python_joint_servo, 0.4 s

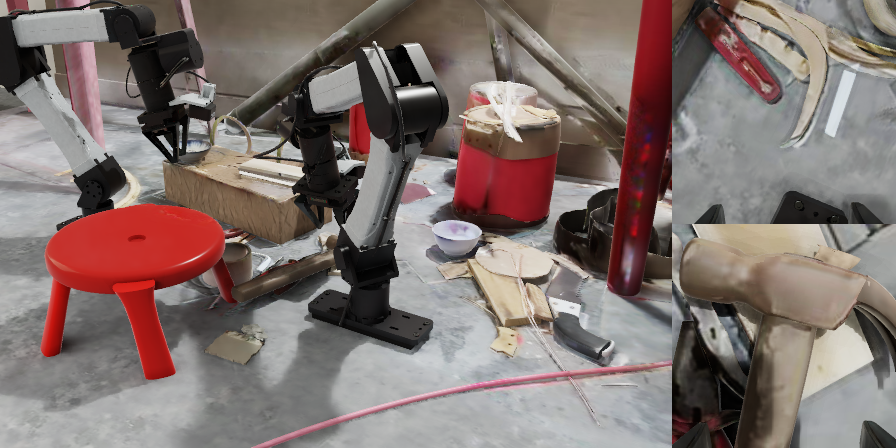R joints 61 68 46 -62 14 60, 131 -160 95, 26 -4 -96, 0 -100 4, 54. L joints -69 58 63 -81 -1 -4, 67 146 196, 11 -22 -97, -91 -42 0, 44. Camera -866 -771 603, 78 48 -40, 52 -85 0
right.servo_j([1.066, 1.190, 0.800, -1.083, 0.250, 1.045])
right.gripper.move(0.054)
left.servo_j([-1.207, 1.010, 1.104, -1.419, -0.022, -0.071])
left.gripper.move(0.044)

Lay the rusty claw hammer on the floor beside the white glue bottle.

right.servo_j([1.019, 1.322, 0.679, -0.879, 0.191, 1.250])
right.gripper.move(0.053)
